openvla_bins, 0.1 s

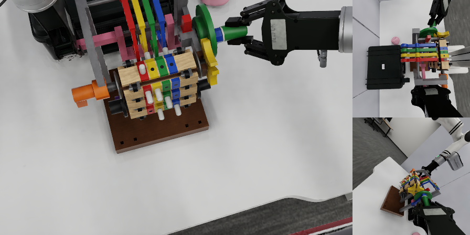R 84 -118 649, -91 -7 41, -17 -84 -51, 20. L -141 -101 650, 10 28 95, 27 91 -30, 18. Camera 822, 0 -34 -94

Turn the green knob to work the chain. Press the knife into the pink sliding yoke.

128 128 128 128 128 128 30 126 128 122 128 128 128 69
